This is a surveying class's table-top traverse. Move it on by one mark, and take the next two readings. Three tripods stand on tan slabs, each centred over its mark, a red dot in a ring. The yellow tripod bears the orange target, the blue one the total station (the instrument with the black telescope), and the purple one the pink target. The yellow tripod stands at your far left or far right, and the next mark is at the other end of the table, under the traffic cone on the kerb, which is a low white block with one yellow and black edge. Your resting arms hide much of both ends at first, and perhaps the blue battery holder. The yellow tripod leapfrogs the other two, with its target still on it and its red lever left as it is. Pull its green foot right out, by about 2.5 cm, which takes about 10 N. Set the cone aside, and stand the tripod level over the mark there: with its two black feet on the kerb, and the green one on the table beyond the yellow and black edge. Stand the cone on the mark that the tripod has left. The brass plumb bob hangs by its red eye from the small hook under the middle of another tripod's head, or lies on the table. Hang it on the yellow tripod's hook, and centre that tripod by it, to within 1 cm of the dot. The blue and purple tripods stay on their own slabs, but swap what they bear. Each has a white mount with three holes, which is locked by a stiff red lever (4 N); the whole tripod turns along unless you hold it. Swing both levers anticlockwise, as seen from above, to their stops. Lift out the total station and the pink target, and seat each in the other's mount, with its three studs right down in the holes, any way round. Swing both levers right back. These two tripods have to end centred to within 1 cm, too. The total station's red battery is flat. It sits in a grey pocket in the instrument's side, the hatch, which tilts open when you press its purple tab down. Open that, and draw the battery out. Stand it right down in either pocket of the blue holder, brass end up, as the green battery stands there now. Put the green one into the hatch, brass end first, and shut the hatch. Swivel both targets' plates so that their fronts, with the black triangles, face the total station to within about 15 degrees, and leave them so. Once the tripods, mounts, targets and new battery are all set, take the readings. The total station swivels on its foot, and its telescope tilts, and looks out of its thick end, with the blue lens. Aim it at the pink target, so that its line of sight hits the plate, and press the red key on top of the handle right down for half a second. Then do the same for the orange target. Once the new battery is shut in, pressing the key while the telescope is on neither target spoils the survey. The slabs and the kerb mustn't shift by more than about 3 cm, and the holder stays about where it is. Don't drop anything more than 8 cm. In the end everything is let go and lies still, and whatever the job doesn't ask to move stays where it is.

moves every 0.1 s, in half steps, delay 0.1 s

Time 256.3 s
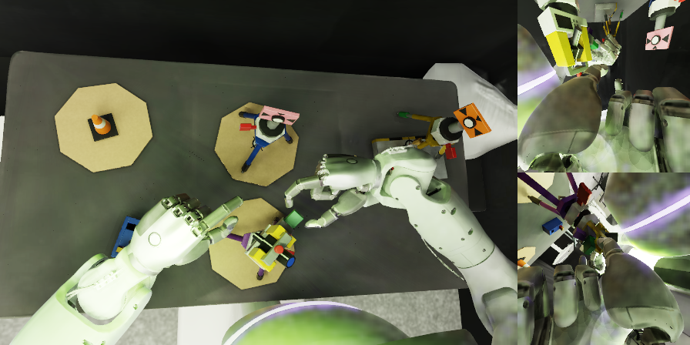C576 R550659258436546438569497427041e650644212 L517646257580541543506423564029e427623169

R504496502
R504496504
R506498504
R506496502
R504496502
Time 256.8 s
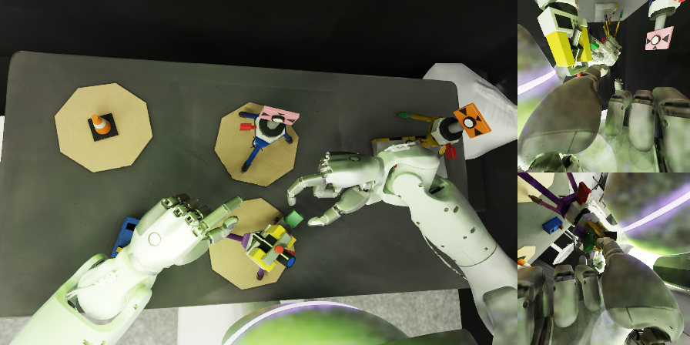C576 R551658259436546438569497427041e650644212 L517646257580541543506423564029e427623169

R504496504
R504496504
R504498502
hold
hold
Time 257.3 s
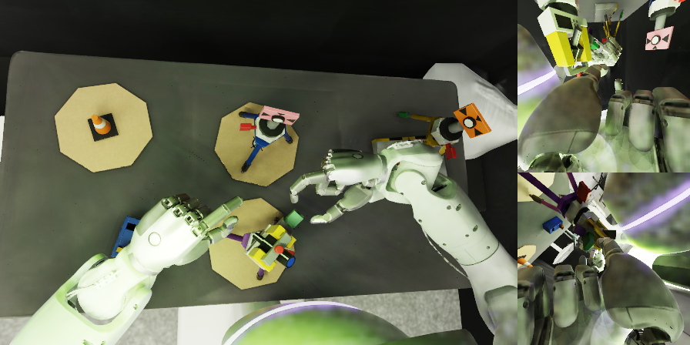C576 R552658260436546438569497427041e650644213 L517646257580541543506423564029e426622169

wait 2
L476490522505496510500e496486502
L429468563516488531500e490460501
L419458569518486535500e490456499
L460476533509492517500e494478498
L492494505
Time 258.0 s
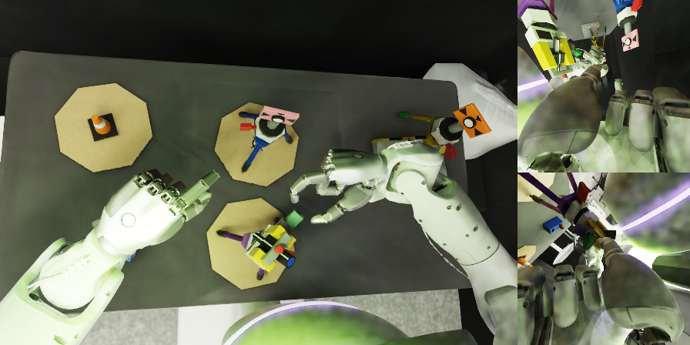C576 R552658260436546438569497427041e650644213 L505640267569551552515420558029e425616169

hold
hold
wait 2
R505504512494500498500e491502507
R515512539480500497500e477510520
R520512554470500500500e464514528
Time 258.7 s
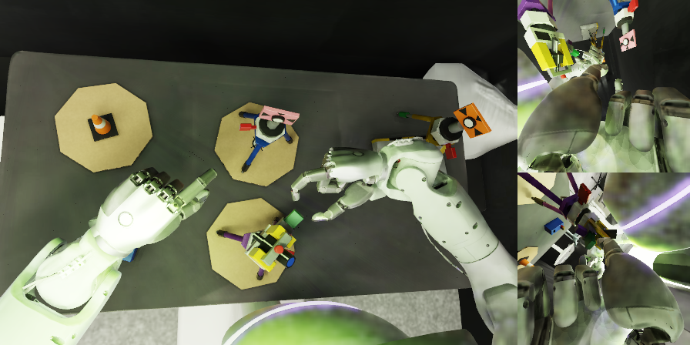C576 R553659262437544436568492428041e649644214 L505640268568551552516420558029e425616169

R515508539474500500500e470510522
R505502514490500501500e487504509
hold
hold
hold
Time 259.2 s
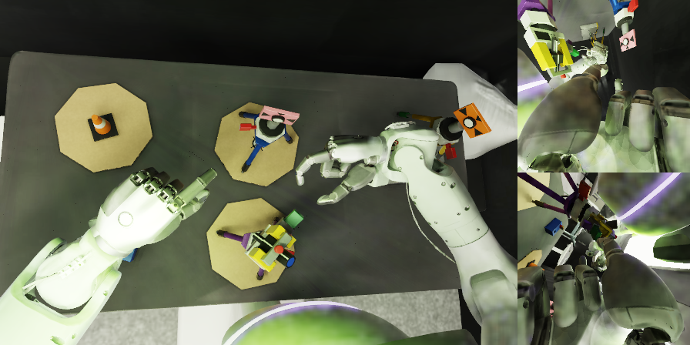C576 R556660269437535430569483429041e644646217 L505640268568551553515420558029e425616169

hold
R488508501490504503500e494506500
R468526500467510510500e480520497
R454542497453514513500e470530494
R462536495463510509500e476524494
R484516497486504503500e490510499
R496504500
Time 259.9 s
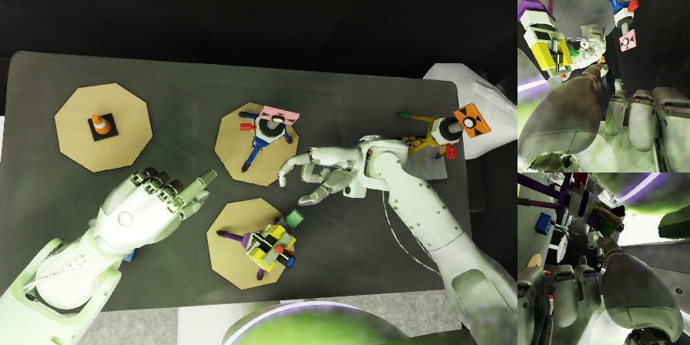C576 R548667268429510430565469430041e640651216 L505640268568551553515420558029e425616169

hold
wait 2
R496502496498500500510
R491504491500500500510
R489504489500500500514
R489504489500500500510
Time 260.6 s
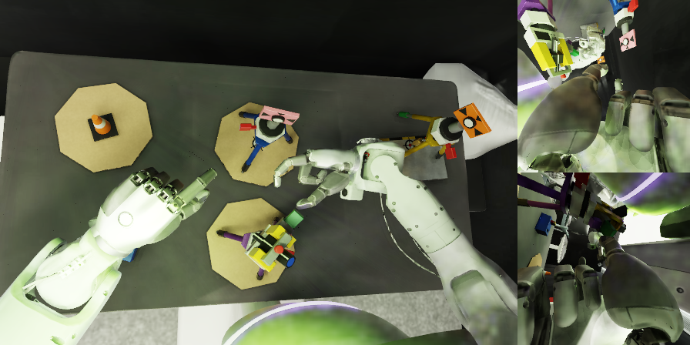C576 R547668267429510430564468430052e640651216 L505640268568551553515420558029e425616169

R489504489500500500514
R491506489500500500510e506494502
R491494489500500500505e510490505
R491482491
R489482489
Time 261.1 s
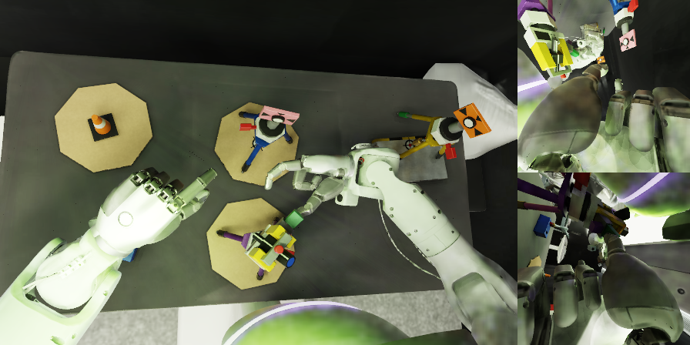C576 R544667264429510430564468430067e641651216 L505640268568551553515420558029e425616169

R487482485
R491486487
R493492491
R493494491
R493494491
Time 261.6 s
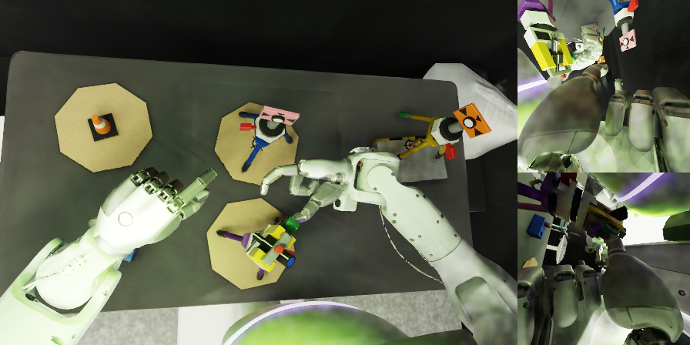C576 R541664261429510430564468430067e642650215 L505640268568551553515420558029e425616169

R493496491
R493496491
R496498496e506492504
R496498496e506490506
R496498496
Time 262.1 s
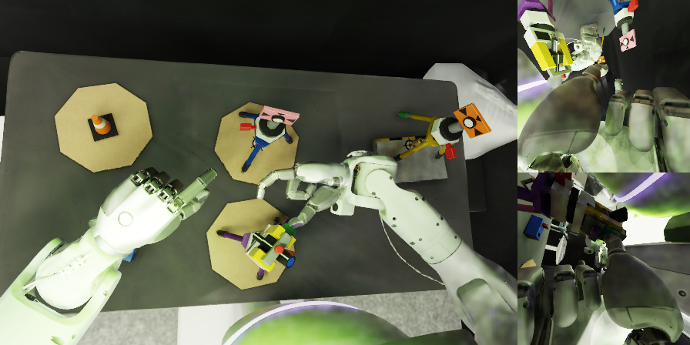C576 R539663259429510430564468430067e642650214 L505640268568551553515420558029e425616169

R496498494
R494498494
R494500496
R496500496
R498500496
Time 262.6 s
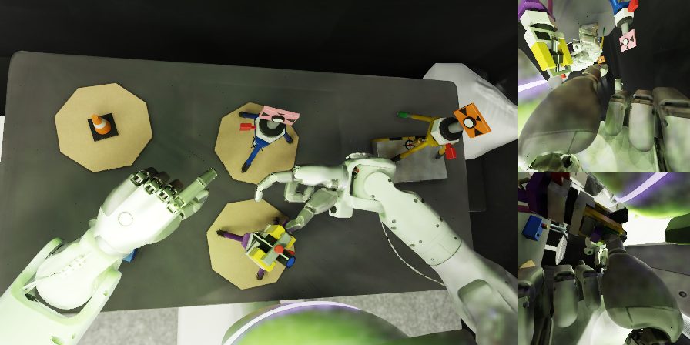C576 R538663258429510430564468430067e643650214 L505640268568551553515420558029e425616169

R496500496
R496500496
R496500496
R494500494
R494500494
